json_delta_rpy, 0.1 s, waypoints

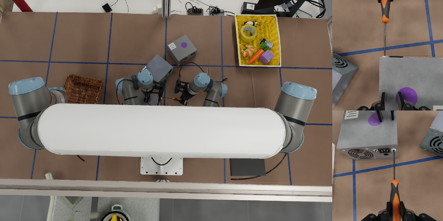R 326 -115 72, -8 30 -95, 98 -16 -13, 23. L 345 93 99, 0 0 -100, -99 16 0, 27. Camera -147 -9 1627, 25 -1 -97, 1 -100 1

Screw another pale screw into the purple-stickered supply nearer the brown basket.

{"right": {"position": {"x": -6.0, "y": 1.6, "z": 3.2}, "rotation": {"roll": -4.9, "pitch": -28.3, "yaw": 1.2}, "grip": 0.00}, "left": {"position": {"x": -1.0, "y": 2.5, "z": -2.0}, "rotation": {"roll": 0.2, "pitch": 0.2, "yaw": 0.2}, "grip": 0.31}}
